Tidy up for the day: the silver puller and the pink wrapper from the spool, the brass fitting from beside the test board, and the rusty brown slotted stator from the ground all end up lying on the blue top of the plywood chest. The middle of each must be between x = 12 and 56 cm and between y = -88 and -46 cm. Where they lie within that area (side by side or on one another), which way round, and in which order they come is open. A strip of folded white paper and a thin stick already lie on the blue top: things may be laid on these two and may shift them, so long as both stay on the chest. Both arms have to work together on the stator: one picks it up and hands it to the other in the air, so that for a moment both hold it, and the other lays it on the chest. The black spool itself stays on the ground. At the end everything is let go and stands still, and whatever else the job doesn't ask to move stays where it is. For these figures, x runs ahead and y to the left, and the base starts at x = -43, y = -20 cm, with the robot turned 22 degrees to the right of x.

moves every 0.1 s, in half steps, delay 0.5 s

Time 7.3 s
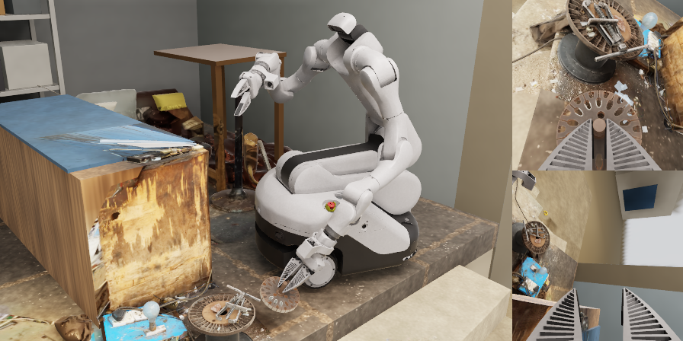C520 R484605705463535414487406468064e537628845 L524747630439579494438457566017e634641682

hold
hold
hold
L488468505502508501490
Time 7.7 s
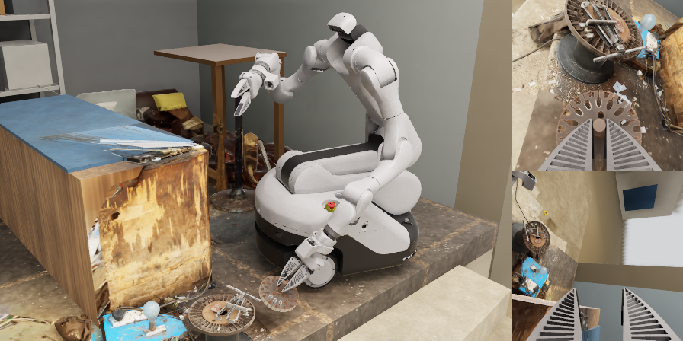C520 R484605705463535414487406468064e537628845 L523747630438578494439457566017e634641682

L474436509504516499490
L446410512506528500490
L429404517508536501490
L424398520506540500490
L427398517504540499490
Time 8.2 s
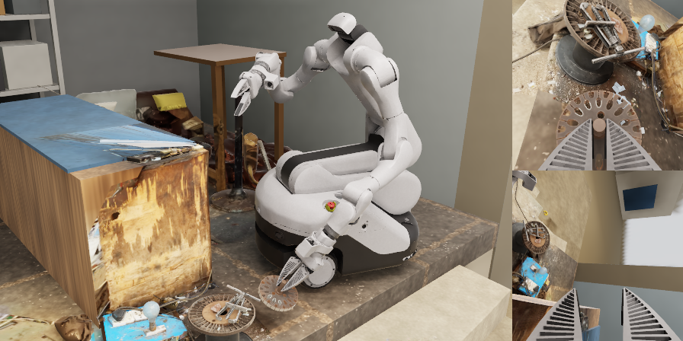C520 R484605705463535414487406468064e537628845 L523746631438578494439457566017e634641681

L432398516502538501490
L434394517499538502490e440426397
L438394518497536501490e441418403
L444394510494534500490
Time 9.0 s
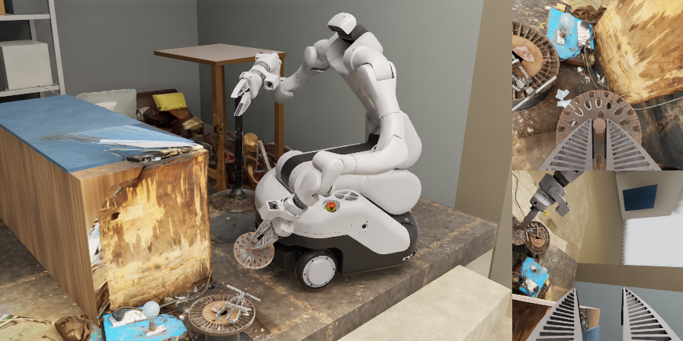C520 R484605705463535414487406468064e537628845 L499710644445577531476450583017e616626648

L450374518491526508490
L450370513491524508490
L454370519491522508490
L452362520493520510490
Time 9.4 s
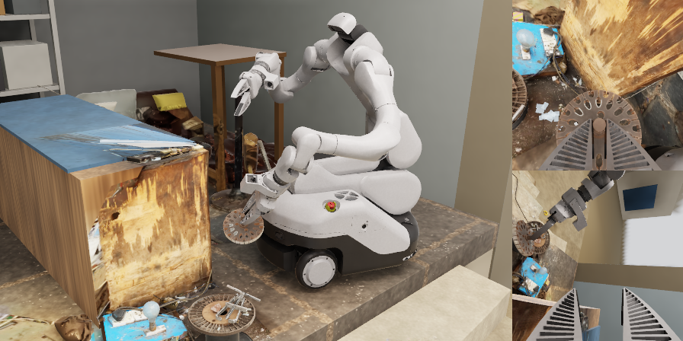C520 R484605705463535414487406468064e537628845 L490690651454578542498452588017e604608634

L453360515490516512490
L455360521492514512490
L458356520494514513490
L460358519494512513490
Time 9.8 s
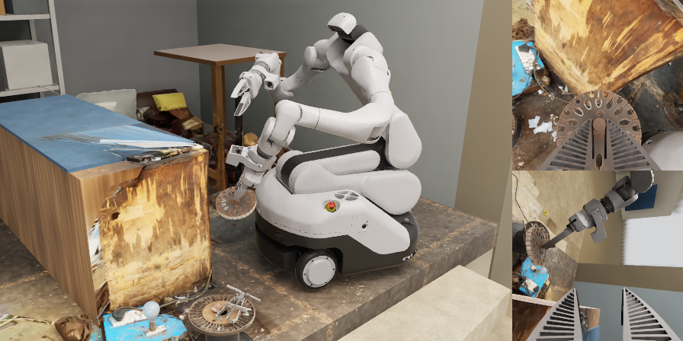C520 R484605705463535414487406468064e537628845 L482667660463579548518456588016e591587628

L464352526496510513490
L469352526496508513490
L471354518494506513490
L475352519496506513490
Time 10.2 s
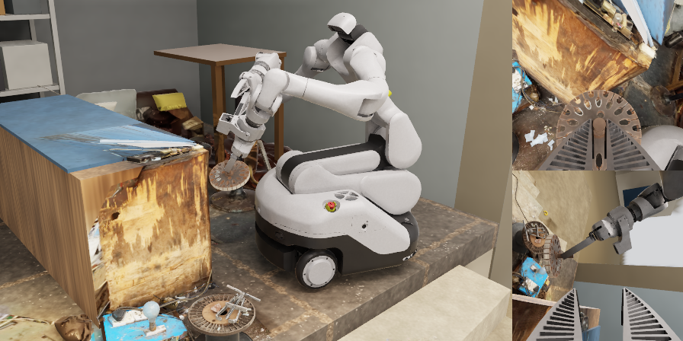C520 R484605705463535414487406468064e537628845 L478648665465580549529460587016e584571626

L479398506496502511490
L485448500499500508490
L494492494
L494498494
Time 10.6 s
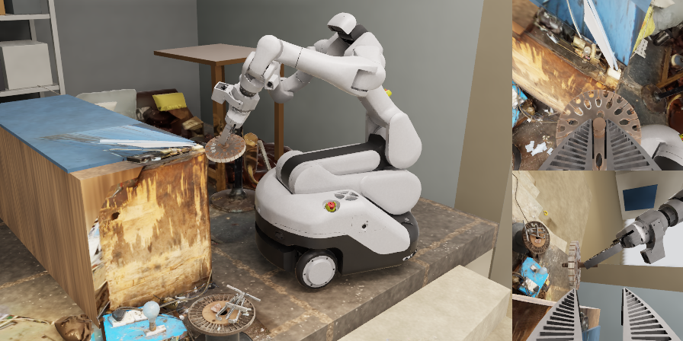C520 R484605705463535414487406468064e537628845 L474622673467580550538463584016e580552628

L494498494
L495498494
L495498494
L497498495
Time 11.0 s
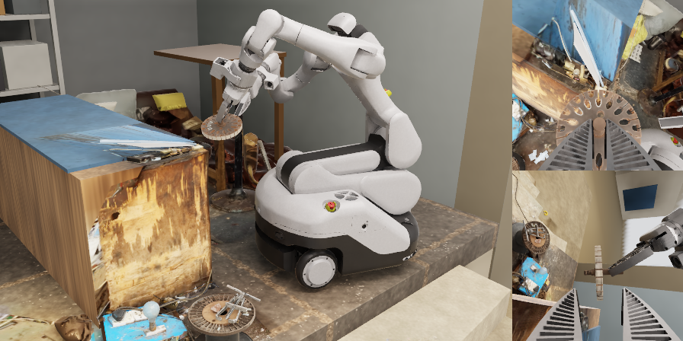C520 R484605705463535414487406468064e537628845 L472610675464579550541465584016e580543630

L497500497
hold
hold
hold
R492510472500500500489
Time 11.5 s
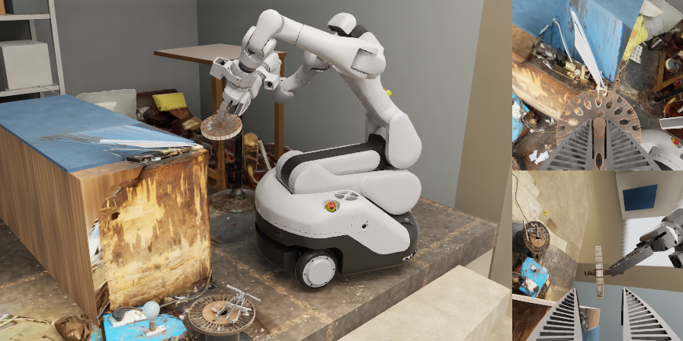C520 R484605705463535414487406468064e537628844 L472610674463578550541466584016e580543630

R486518445500500500489
R474510437498502499489
R475504442497502501494
R481498460
R483500467
R483506467
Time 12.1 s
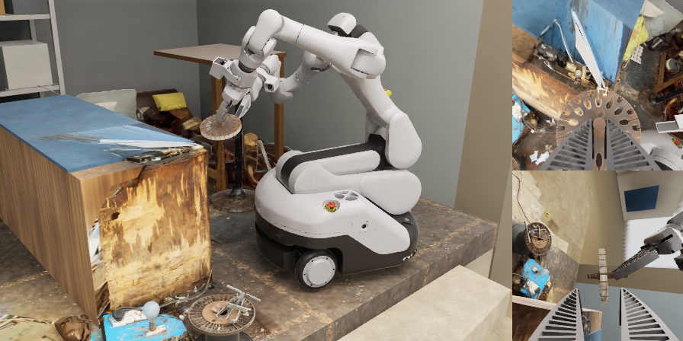C520 R484608701464536414486407467055e535629842 L471609674463578550541466584016e580543630

R484504470
R487500475
R489500482
R490500484
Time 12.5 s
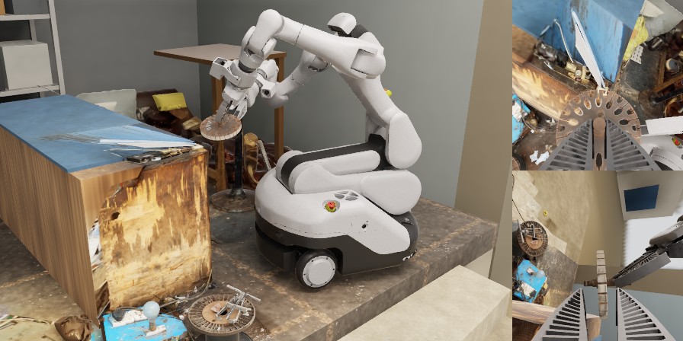C520 R481611691463535414487406467046e531631833 L471610674463578550541466584016e580543630

R492500487
R494500487
R494500487
R495500488
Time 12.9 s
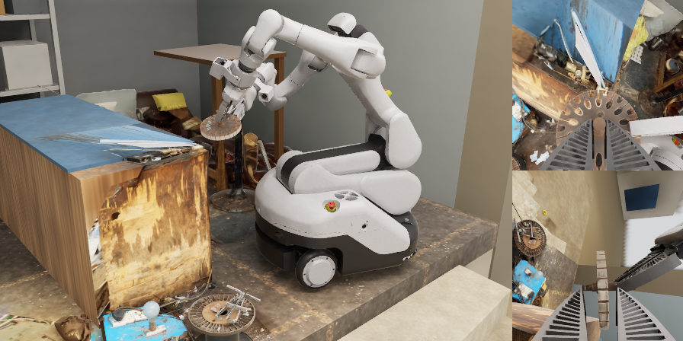C520 R479613685463535414486406467046e529632828 L471610674463578550541466584016e580543630

R495498490
R497498491
R498498493500500500460
R499496497500500500460
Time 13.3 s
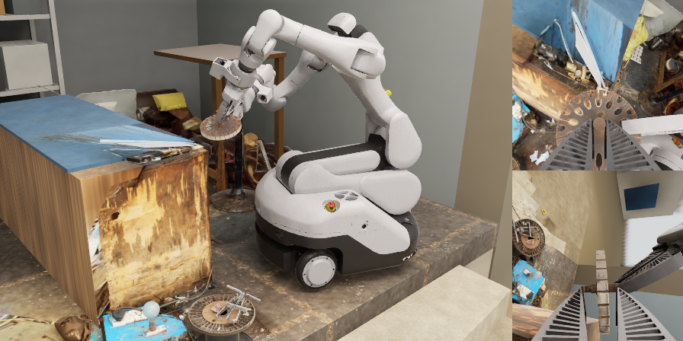C520 R477614683463535414486406468046e529633826 L471610674463578550541466584016e580543630

R498498499500500500474
R498500499500500500482
R498500499500500500482
R498500499500500500482
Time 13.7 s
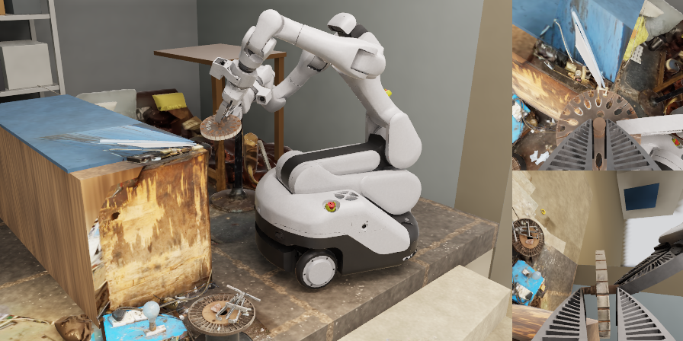C520 R477614681463535414486406468036e528633825 L471610674463578550541466584016e580543630

hold
hold
hold
hold
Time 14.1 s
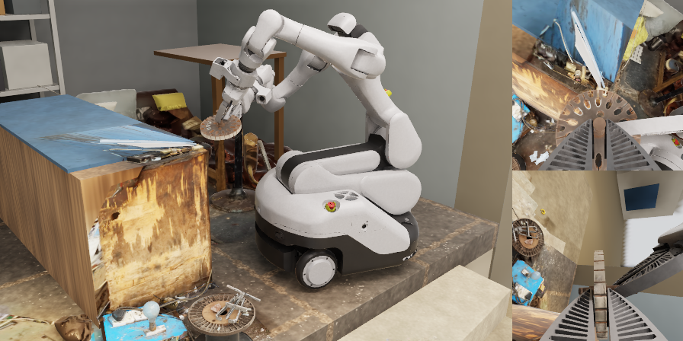C520 R477614681463535414487406467019e528633824 L471610674463578550541466584016e580543630

L500498500500500500526
L500498500500500500526
L500500500500500500522
R503486497 L504508499
R501486498 L504506499
R501490498 L504506499
R500494500 L502506501
R500496500 L512484487
L521464475
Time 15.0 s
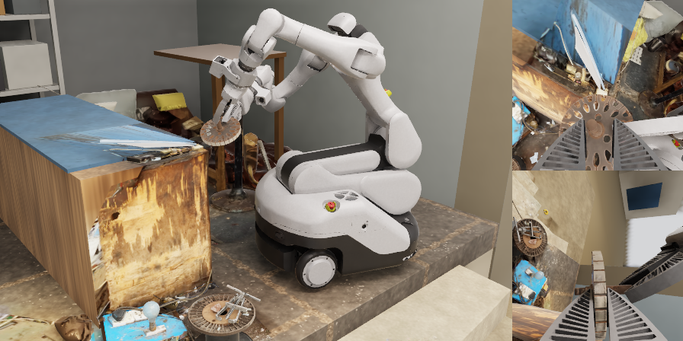C520 R477615681463537415486407466018e528633824 L471608674462578550542466584040e580543630

L528426452e530442512
L535400438e537430516
L515400452498498508500
L503434476498498506500
